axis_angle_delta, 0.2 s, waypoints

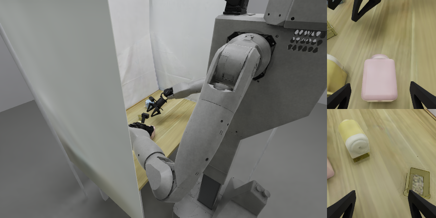R 584 -12 87, 30 75 -59, 93 -36 1, 67. L 467 141 98, 17 -80 -57, -98 -21 0, 75. Base. Head 0 64. Camera -123 733 826, 50 -65 -57, -79 -61 0

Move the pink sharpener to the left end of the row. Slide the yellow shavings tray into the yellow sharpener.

right position: 1.4 -1.9 -0.7; rotation: 0.13 -0.04 -0.99 5.2; gripper: 6.7
left position: 0.0 0.1 -0.1; rotation: 0.42 0.69 0.59 0.1; gripper: 7.6
